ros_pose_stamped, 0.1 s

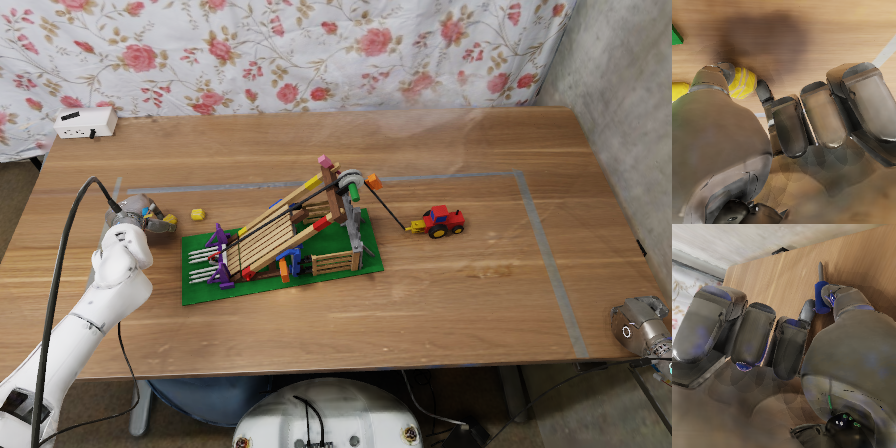R 371 -673 10, 53 -74 -41, -81 -59 0, 9, tips -39 -156 235, -39 -173 237, -19 -148 138, 2 -149 134, 22 -157 126. L 660 360 12, 15 -15 -98, 67 75 -1, 24, tips -71 152 225, -71 186 226, -35 155 127, -17 158 124, 2 165 116. Camera 33 -8 896, 56 -3 -83, -6 -100 0
right_pose: {position: {x: 0.3707, y: -0.6728, z: 0.0097}, orientation: {x: 0.748, y: -0.382, z: 0.483, w: 0.248}}
right_gripper: {position: 0.0095}
right_thumb: {thumb_x: -0.0390, thumb_y: -0.1558, thumb_z: 0.2352}
right_index: {index_x: -0.0387, index_y: -0.1735, index_z: 0.2368}
right_middle: {middle_x: -0.0186, middle_y: -0.1475, middle_z: 0.1383}
right_ring: {ring_x: 0.0023, ring_y: -0.1492, ring_z: 0.1338}
right_little: {little_x: 0.0223, little_y: -0.1565, little_z: 0.1261}
left_pose: {position: {x: 0.6598, y: 0.3597, z: 0.0115}, orientation: {x: 0.354, y: 0.929, z: -0.044, w: 0.099}}
left_gripper: {position: 0.0237}
left_thumb: {thumb_x: -0.0706, thumb_y: 0.1524, thumb_z: 0.2249}
left_index: {index_x: -0.0710, index_y: 0.1864, index_z: 0.2260}
left_middle: {middle_x: -0.0351, middle_y: 0.1550, middle_z: 0.1273}
left_ring: {ring_x: -0.0167, ring_y: 0.1582, ring_z: 0.1237}
left_little: {little_x: 0.0016, little_y: 0.1647, little_z: 0.1163}

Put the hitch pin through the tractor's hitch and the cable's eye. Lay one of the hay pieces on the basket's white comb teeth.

right_pose: {position: {x: 0.3759, y: -0.6656, z: 0.0418}, orientation: {x: 0.746, y: -0.395, z: 0.479, w: 0.242}}
right_gripper: {position: 0.0000}
right_middle: {middle_x: -0.0186, middle_y: -0.1474, middle_z: 0.1383}
right_ring: {ring_x: 0.0022, ring_y: -0.1493, ring_z: 0.1336}
right_little: {little_x: 0.0223, little_y: -0.1567, little_z: 0.1259}
left_pose: {position: {x: 0.6566, y: 0.3553, z: 0.0359}, orientation: {x: 0.365, y: 0.924, z: -0.044, w: 0.103}}
left_gripper: {position: 0.0000}
